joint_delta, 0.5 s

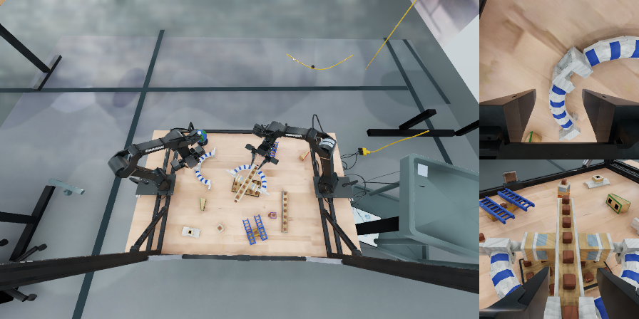R joints -32 118 89 -62 -59 -93, 80 -56 146, -74 45 -50, 51 86 1, 36. L joints 45 75 45 -61 10 98, 112 302 85, -13 -9 -99, 59 -80 0, 52. Camera -290 22 1046, 41 1 -91, 2 -100 0

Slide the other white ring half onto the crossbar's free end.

R512510476550499524499 L439492481523501439499
